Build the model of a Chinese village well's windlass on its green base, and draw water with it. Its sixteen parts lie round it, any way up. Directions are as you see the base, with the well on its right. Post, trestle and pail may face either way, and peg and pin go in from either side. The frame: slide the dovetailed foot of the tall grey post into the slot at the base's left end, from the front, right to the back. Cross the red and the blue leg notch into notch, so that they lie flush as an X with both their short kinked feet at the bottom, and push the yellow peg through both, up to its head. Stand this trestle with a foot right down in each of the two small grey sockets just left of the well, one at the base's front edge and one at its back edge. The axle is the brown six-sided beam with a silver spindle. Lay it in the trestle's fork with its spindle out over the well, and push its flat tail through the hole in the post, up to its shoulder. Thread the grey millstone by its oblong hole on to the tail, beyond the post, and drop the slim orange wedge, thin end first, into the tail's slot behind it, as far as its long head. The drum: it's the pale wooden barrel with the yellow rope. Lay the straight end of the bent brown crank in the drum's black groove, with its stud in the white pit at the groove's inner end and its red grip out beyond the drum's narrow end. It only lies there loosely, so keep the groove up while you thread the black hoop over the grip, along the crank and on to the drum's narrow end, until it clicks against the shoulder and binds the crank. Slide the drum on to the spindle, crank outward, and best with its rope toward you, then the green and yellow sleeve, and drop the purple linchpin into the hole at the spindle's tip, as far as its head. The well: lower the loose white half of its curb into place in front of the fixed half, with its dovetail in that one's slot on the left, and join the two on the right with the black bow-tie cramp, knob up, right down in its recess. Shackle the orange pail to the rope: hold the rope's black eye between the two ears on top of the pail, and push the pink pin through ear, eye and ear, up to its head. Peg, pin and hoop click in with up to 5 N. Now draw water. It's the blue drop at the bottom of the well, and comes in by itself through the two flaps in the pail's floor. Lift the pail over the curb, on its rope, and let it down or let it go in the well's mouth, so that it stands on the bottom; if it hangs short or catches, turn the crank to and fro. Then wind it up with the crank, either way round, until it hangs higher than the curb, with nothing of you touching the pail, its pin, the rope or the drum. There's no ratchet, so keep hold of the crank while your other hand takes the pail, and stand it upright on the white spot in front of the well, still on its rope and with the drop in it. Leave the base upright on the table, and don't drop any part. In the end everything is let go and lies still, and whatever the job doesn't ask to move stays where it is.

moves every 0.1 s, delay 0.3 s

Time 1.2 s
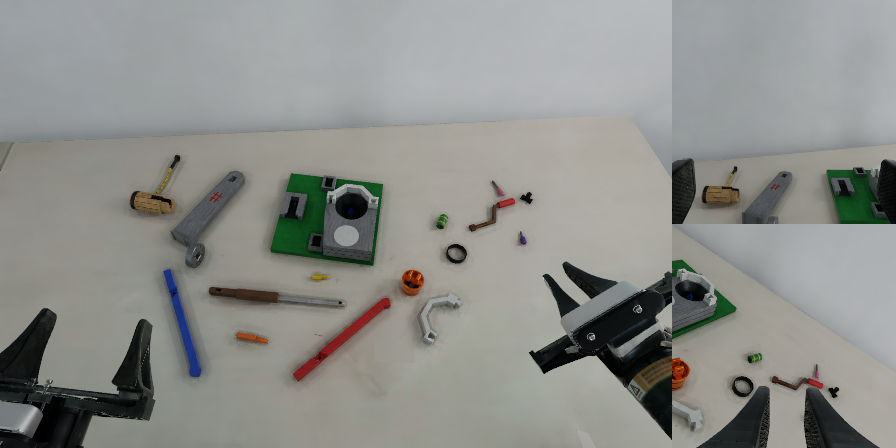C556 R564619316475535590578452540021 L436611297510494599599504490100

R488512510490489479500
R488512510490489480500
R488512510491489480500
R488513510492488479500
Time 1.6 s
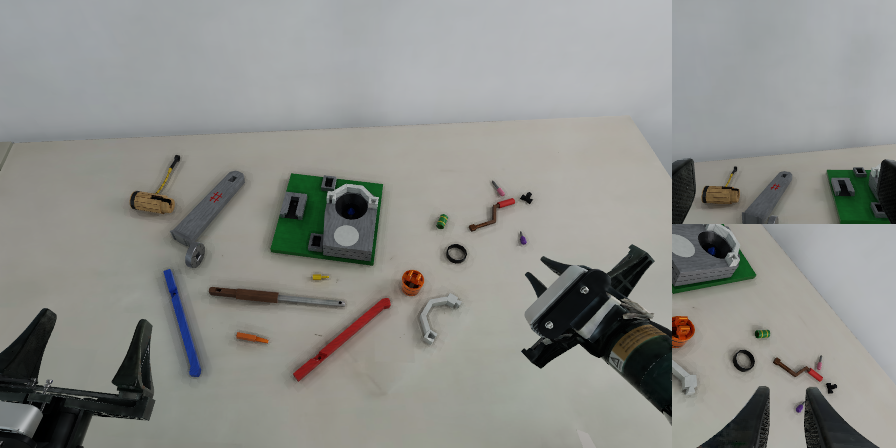C556 R561622319475548584561440552021 L436611297510494599599504490100

R488514509492488479500
R489514509492487479500
R489513509493487479500
R488514508493486479500
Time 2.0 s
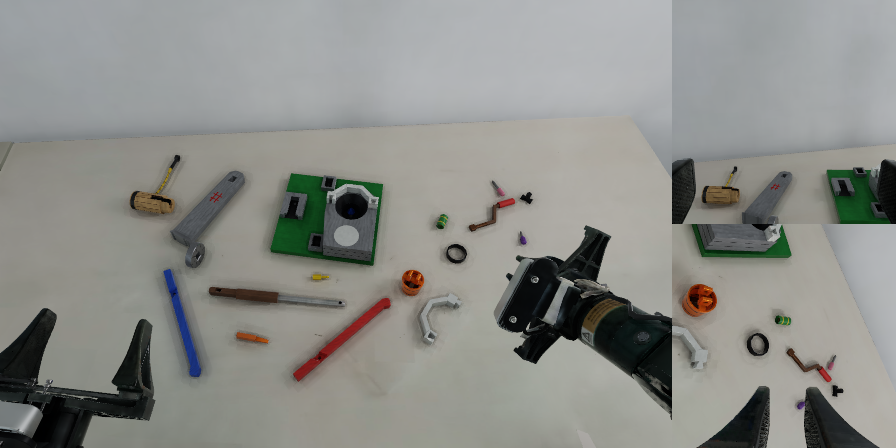C556 R556628322478563575536434566021 L436611297510494599599504490100

R488515508492487479500
R489515507493486479500
R489514507493486479500
R489515507493486479500
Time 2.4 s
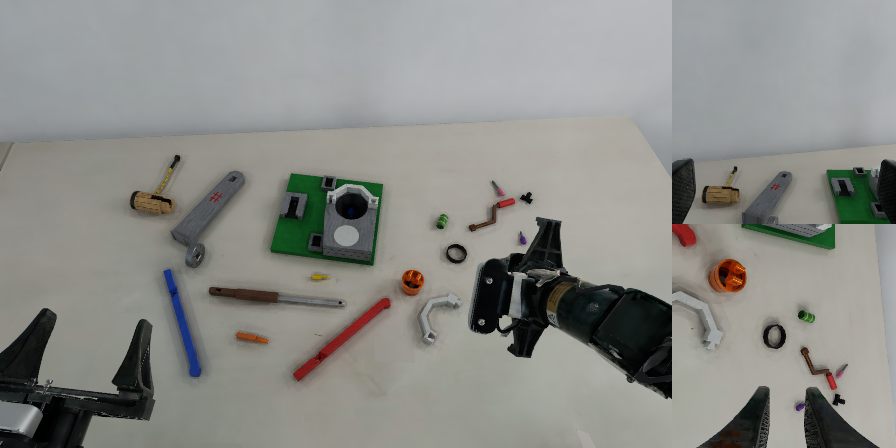C556 R552633324483573566513435575021 L436611297510494599599504490100

R488515507493486479500
R489516506493485479500
R489516505493485480500
R489516505493485480500
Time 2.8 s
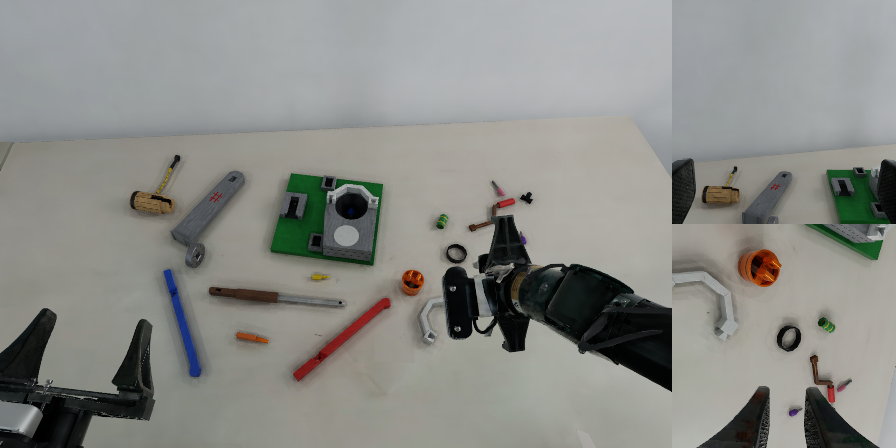C556 R547639326491582557483442580021 L436611297510494599599504490100

R489516504493485480500
R489516504493485479500
R490517503493484479500
R490517503493484479500
